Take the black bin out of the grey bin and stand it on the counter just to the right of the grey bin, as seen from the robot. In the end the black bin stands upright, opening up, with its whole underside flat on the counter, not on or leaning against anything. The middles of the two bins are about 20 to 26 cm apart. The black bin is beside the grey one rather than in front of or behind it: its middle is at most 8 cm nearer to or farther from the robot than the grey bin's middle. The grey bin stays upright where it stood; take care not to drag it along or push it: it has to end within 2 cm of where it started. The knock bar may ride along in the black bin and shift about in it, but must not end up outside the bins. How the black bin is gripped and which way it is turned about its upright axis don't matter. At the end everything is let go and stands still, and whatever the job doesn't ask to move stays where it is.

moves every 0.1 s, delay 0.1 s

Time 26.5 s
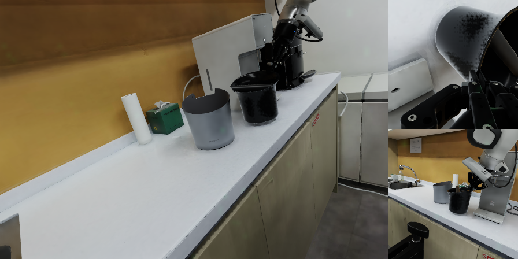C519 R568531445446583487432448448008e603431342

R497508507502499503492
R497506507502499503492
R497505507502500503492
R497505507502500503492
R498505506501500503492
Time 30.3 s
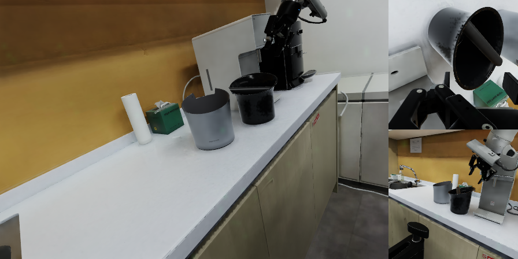C519 R572514446444582487434447447069e607428338

R499500497
R499501499
hold
hold
R500501502
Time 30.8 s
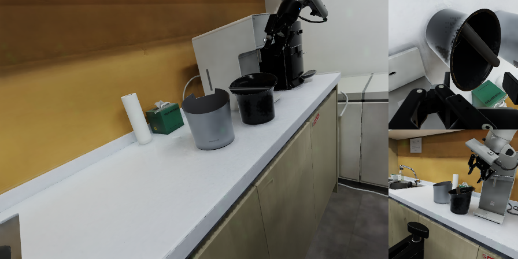C519 R572513445444582487434446447069e608427337

R500501502
R500501502
R500501502
R500501502
R500501502
R500501502
R500501502
R500501502
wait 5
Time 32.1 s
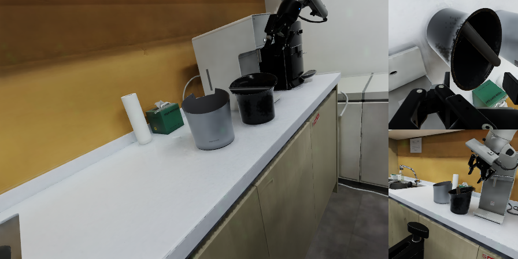C519 R572513445444582487434447447069e608427337

hold
hold
hold
hold
hold
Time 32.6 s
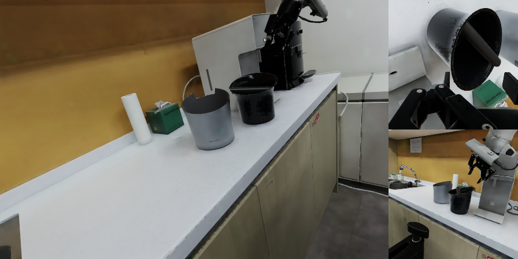C519 R572513445444582487434447447069e608427337

done
